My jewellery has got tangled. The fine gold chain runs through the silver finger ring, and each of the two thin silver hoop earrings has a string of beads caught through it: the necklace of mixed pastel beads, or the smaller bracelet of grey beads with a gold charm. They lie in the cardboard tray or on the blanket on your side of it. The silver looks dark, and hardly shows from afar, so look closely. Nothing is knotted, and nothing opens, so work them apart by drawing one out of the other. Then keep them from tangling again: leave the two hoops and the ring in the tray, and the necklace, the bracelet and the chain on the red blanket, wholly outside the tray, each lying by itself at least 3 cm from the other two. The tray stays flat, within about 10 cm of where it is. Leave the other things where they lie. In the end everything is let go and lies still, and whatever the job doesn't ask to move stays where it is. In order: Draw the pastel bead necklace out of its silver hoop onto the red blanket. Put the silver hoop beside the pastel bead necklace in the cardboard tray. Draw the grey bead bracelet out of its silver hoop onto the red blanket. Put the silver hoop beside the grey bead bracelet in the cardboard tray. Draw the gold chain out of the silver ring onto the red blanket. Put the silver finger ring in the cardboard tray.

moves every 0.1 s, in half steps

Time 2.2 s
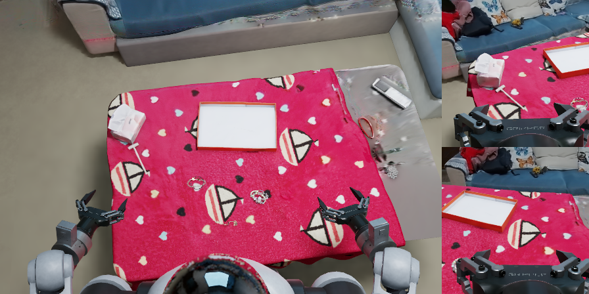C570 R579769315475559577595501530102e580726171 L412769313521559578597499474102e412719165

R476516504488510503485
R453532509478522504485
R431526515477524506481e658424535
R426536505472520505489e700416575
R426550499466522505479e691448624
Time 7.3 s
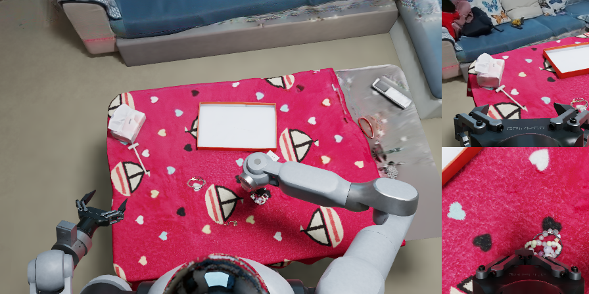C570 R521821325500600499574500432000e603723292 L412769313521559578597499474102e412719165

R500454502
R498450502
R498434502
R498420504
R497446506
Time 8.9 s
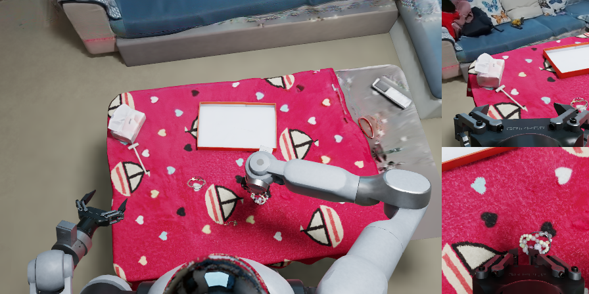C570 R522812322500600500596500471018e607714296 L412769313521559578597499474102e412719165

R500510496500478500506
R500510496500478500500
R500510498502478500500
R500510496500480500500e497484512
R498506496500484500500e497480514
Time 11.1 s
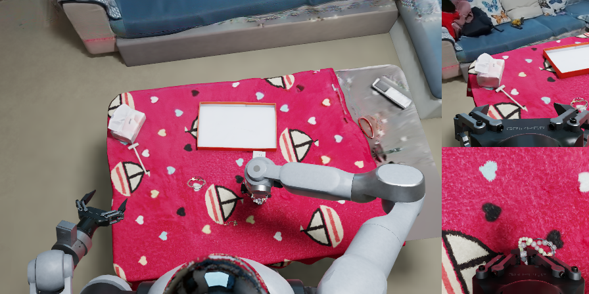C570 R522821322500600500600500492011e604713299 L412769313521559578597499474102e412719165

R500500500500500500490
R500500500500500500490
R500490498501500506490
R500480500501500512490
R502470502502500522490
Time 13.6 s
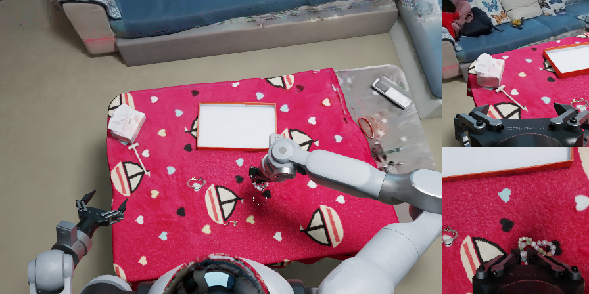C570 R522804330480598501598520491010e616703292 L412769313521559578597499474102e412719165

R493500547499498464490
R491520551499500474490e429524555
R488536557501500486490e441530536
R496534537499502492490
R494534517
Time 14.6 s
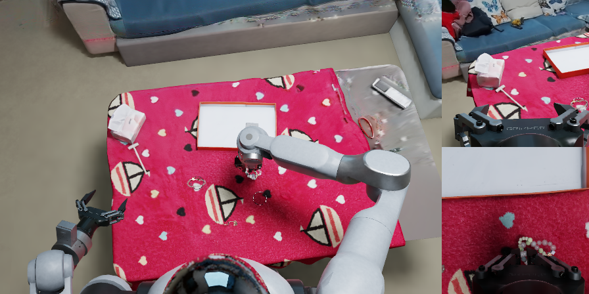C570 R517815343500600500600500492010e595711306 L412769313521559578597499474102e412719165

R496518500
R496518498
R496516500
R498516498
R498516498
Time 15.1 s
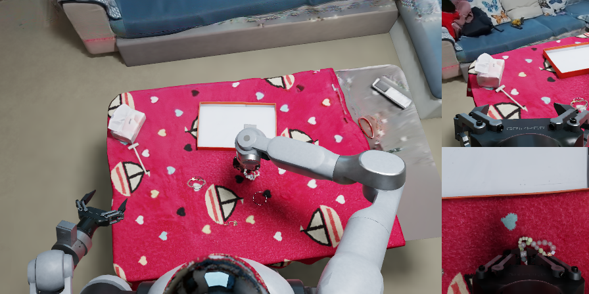C570 R516819343500600500600500492010e594712307 L412769313521559578597499474102e412719165

R498516498
R498512498
R500506498500500500514
R500504500500500500509
R500504500498500500507
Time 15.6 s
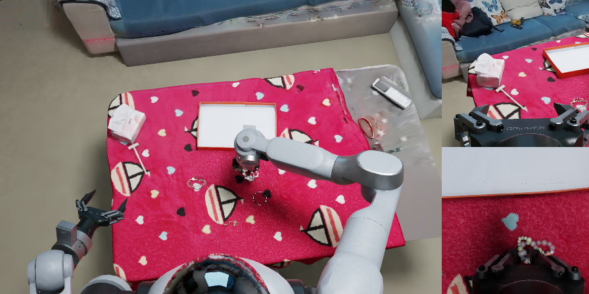C570 R515820343500600500600500492018e593713307 L412769313521559578597499474102e412719165

R502504498
R502502500
hold
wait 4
R504466483500500500494
R509430469500500500494
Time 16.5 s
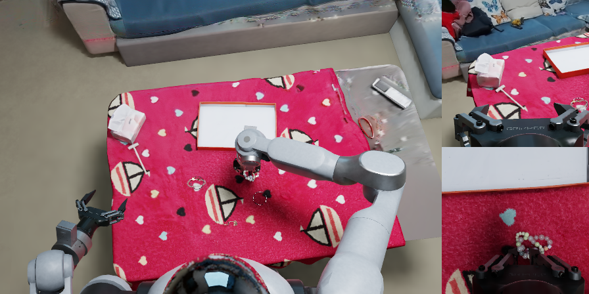C570 R517817340500600499600499492016e595712306 L412769313521559578597499474102e412719165

R512442455
R515476444
R520498436
R512500459
R509506469
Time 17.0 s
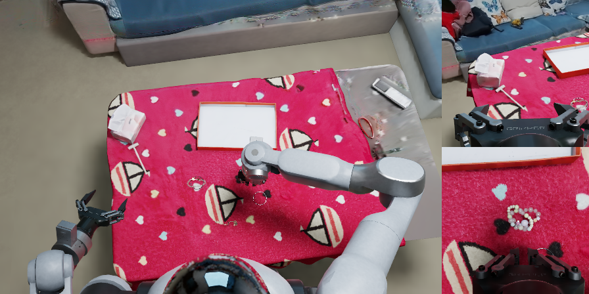C570 R520812329500600499600500492013e602710302 L412769313521559578597499474102e412719165

R509510473
R509512469
R506510475
R504508482
R504506483
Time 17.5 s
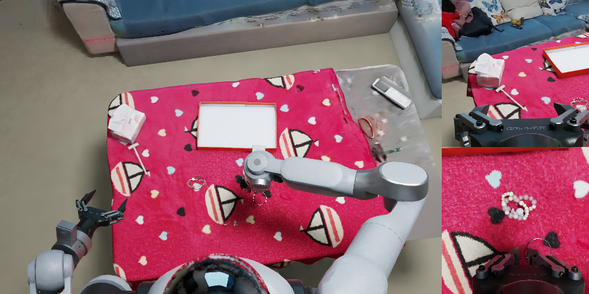C570 R522815324500600499600500492013e605711300 L412769313521559578597499474102e412719165

R503504488
R503504488
R503504490
R503506490e504490502
R503504492e502488504
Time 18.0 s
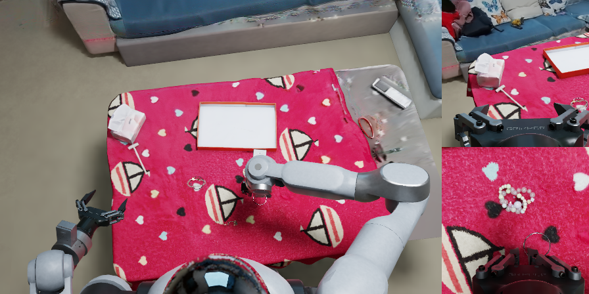C570 R522816320500600499600500492013e606711299 L412769313521559578597499474102e412719165

R504500498
hold
hold
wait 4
R500504502500512500500
R502508502500524500500
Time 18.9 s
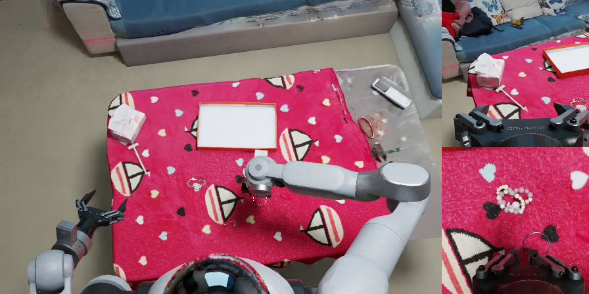C570 R523817321500600500599500486013e606710299 L412769313521559578597499474102e412719165

R504522500500516500500
R504532498
R502530498
R500522498
R498512498
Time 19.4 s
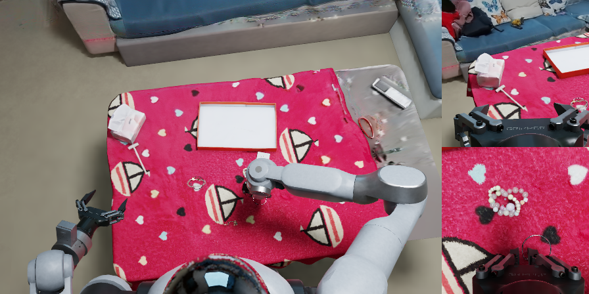C570 R523822321500600500598500481013e605713298 L412769313521559578597499474102e412719165

R498508496
R496506496
R498508496
R498508496500500500487
R498508496500500500487
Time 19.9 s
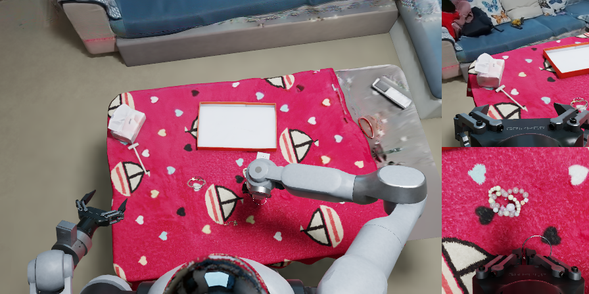C570 R523822321499600501598501481007e605713298 L412769313521559578597499474102e412719165

R500506496498500500493
R498504496
R498484496
R498464496
R498448502
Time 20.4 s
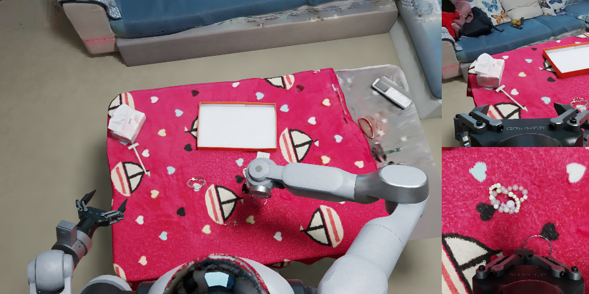C570 R523820320500600499598500482001e606712298 L412769313521559578597499474102e412719165

R499446506
R498448504
R498448504
R500468502
R500488504
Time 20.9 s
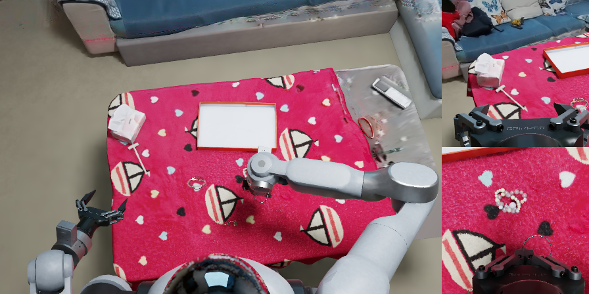C570 R523808320499600500598501482001e608707299 L412769313521559578597499474102e412719165

R502498500
hold
R501498530
R500498560
R496496583
R497498553
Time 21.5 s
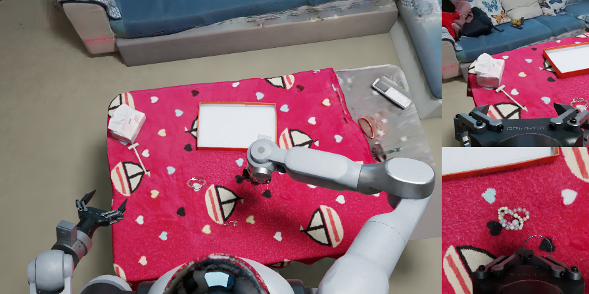C570 R523808331500600499598500482001e605706301 L412769313521559578597499474102e412719165

R497498551
R496500561
R496496581
R499498550
R497498551e483512508
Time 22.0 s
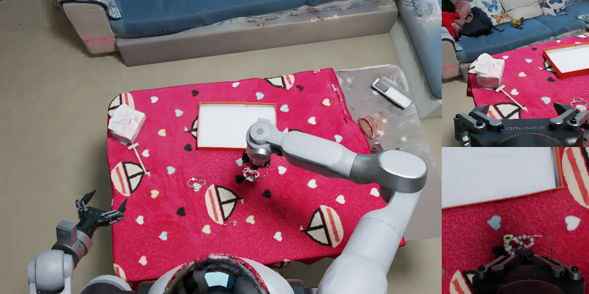C570 R523808343500600500598500481001e601706305 L412769313521559578597499474102e412719165

R494500561e473516513
R495500577
R498500546
R499498550
R496498563
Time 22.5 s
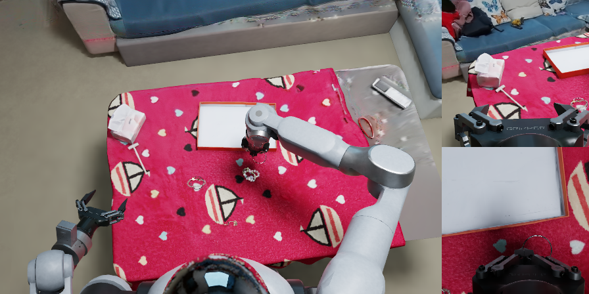C570 R523808358500600499598500482001e595707308 L412769313521559578597499474102e412719165

R496496579
R497498549
R497504549
R496508561
R497508573
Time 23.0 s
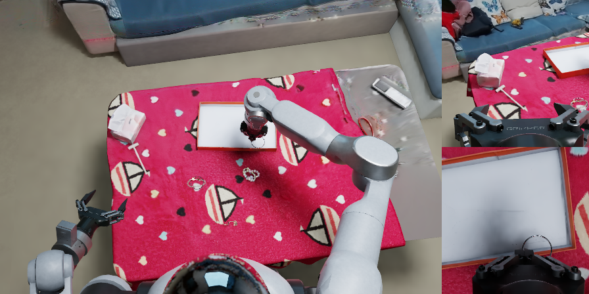C570 R522809373499600499598501482001e586707313 L412769313521559578597499474102e412719165

R501504548e469510509
R501518530e474518503
R496532518
R496536517
R497528514
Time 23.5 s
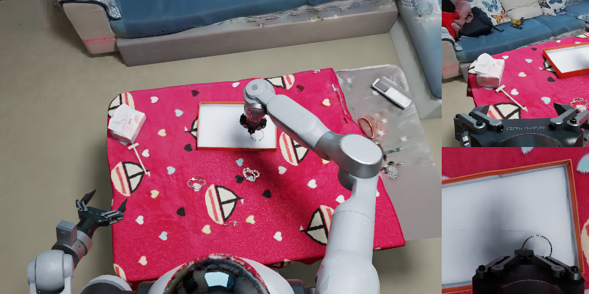C570 R522815380499600500598501482001e579710315 L412769313521559578597499474102e412719165

R501524512
R499516506
R498514502
R496514500
R498514498
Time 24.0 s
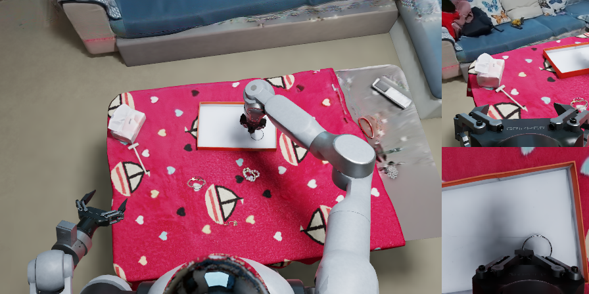C570 R522818382499600500598501481001e576712315 L412769313521559578597499474102e412719165

R498514498
R498514498
R496514498
R496510498
R498504498500500500514
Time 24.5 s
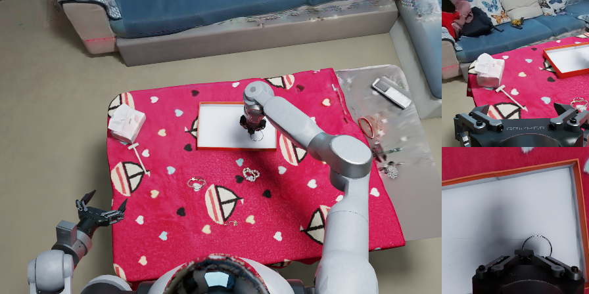C570 R522821382499600500598500481001e575713315 L412769313521559578597499474102e412719165

R498502498500500500513
R498502498500498500510
hold
hold
hold
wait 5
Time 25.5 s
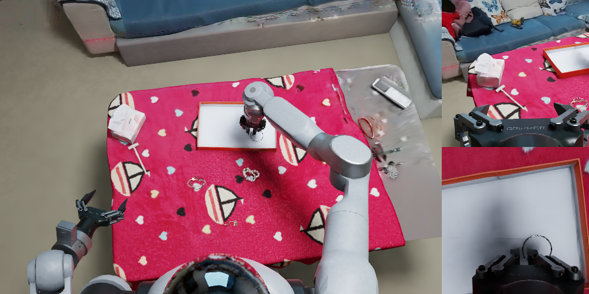C570 R522821382500600500598500482012e575713315 L412769313521559578597499474102e409719166

R498470498 L519514508490498501486
R500440498 L538528516480496504486
R503422508 L552524523480498504489e361452554
R520428498502502500508 L556526521480498502482
R535436485502502500508 L555540511474500505485e313410625
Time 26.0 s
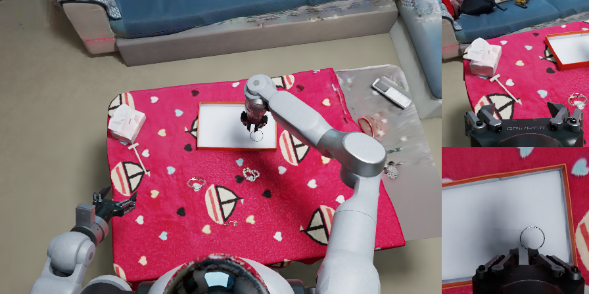C570 R524808380500600499598500482016e582708315 L421776318516572568598498480080e386713180

R542444480502500500506 L553536509476500504490e359444638
R546456475502500500509 L550534513478500504483
R551466469500500500508 L550534517478498504485
R559470466500500500506 L544534520478498504489e445506654
R559470466502500500509 L544534518478498504482e466516648
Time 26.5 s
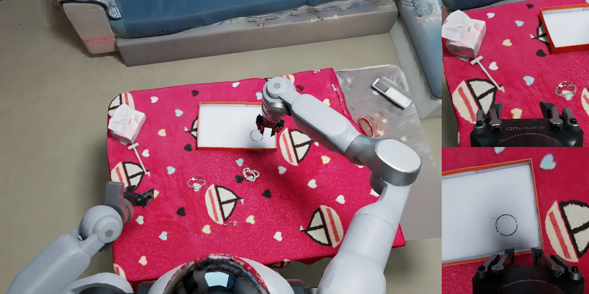C570 R535800373500600499598500482027e596703309 L432784321513584553598496483061e363708214

R559470464502500500508 L540534520478496506485
R557470464500500500506 L542534522478496504490
R557470466500502500509 L545534524478496504490e519546617
R559470466502502500508e556460460 L543538524478496504492
R559470464502500500506e554456461 L543536524480496504494
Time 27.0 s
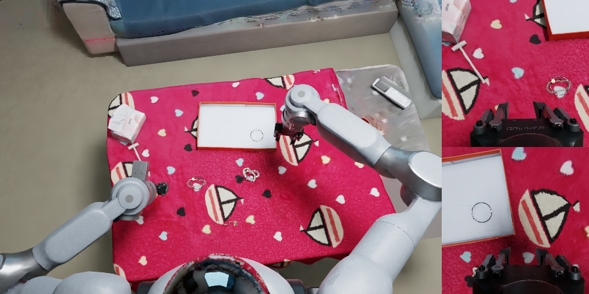C570 R549794363499600499598500481040e611697300 L443793325507594535599497488040e366721244

R561470464502500500510 L542538522478496504483e543542592
R559472462500500500508 L542538522478496504485e547536592
R557474464500500500505 L538538522478494504490
R557472464 L534538519478494504490
R559472464e541462450 L530536519478494504492e536496583
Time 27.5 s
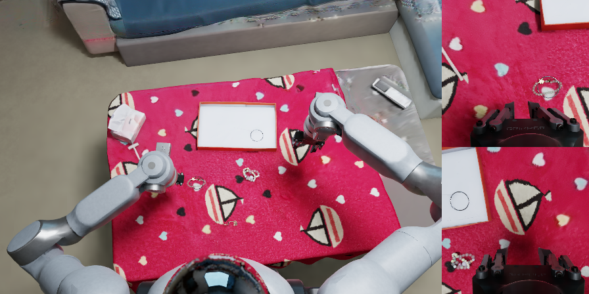C570 R564787352499600499598500482049e623691287 L456803330504599513600497493021e379732266

R553474469e536460454 L526532516480496504494e524474584
R536480480 L512520515488496505500
R515490490 L511526509492498503500
R504496498 L513530507494498501500e511488533
L513530505494498501500e507478535
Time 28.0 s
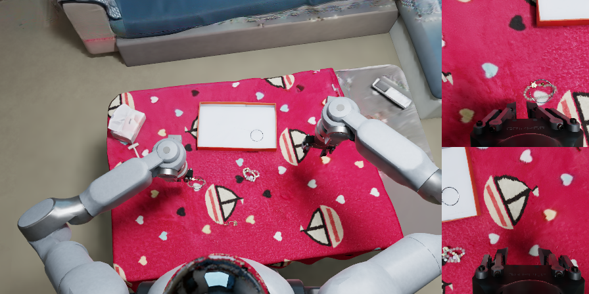C570 R570784349500600500598500482049e627686281 L461809332502600504600498495017e384729278

R502498502e498478504 L505522508
R502498502e499474506 L507520505496500502500
R504496504 L508516503e507480527
L506512503e501470530
L498510504498498502500
